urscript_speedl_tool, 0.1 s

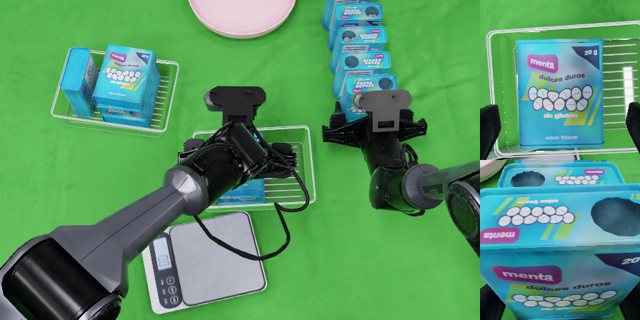R 209 902 475, -5 50 87, 100 -2 6, 81. L -4 845 352, 0 94 35, 100 0 -1, 95. Camera 948, 0 92 39, 100 0 0

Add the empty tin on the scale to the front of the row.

speedl(in_tool([-0.029, 0.000, 0.022, 0.00, 0.00, 0.00]), a=5) # right
rq_move(65) # right
speedl(in_tool([0.000, -0.004, 0.054, 0.00, 0.00, 0.00]), a=5) # left
rq_move(15) # left
